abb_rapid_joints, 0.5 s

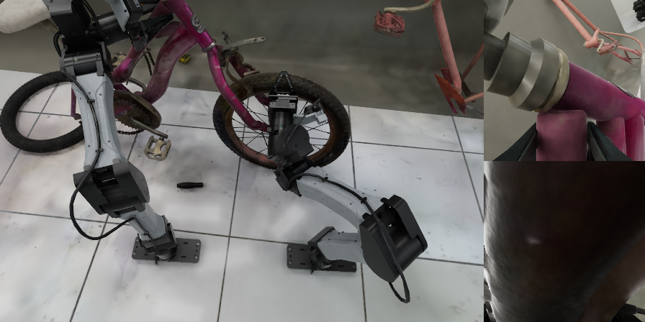R joints 41 69 39 53 40 71, 341 -82 381, 96 -4 29, 29 -8 -95, 57. L joints 20 91 107 -6 78 23, 388 192 533, 53 -85 3, -71 -46 -54, 33. Camera -188 -11 918, 49 3 -87, 6 -100 0
T_ROB_R: MoveAbsJ [40.6,69.2,39.0,53.1,40.2,70.7], vmax, fine, tool0;
T_ROB_R: g_MoveTo 56.9;
T_ROB_L: MoveAbsJ [19.7,91.2,106.5,-6.1,77.6,23.3], vmax, fine, tool0;
T_ROB_L: g_MoveTo 33.0;

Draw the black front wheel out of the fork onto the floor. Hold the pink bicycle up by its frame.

T_ROB_R: MoveAbsJ [23.2,48.9,30.7,37.4,26.9,76.3], vmax, fine, tool0;
T_ROB_R: g_MoveTo 15.8;
T_ROB_L: MoveAbsJ [20.4,91.3,106.9,-4.5,77.5,21.5], vmax, fine, tool0;
T_ROB_L: g_MoveTo 0.4;
